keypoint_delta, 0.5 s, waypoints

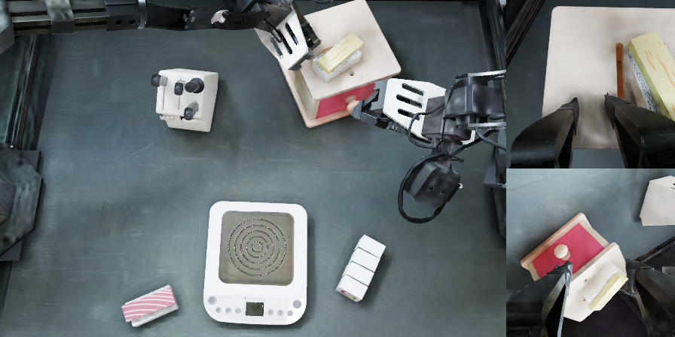R 162 607 294, -48 83 27, -86 -51 6, 45. L 87 654 461, 65 70 29, 42 -1 -91, 23. Camera 777, -1 94 34, 100 1 0

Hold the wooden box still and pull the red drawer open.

R484489510542495534539531502 L498506503496502504499502495
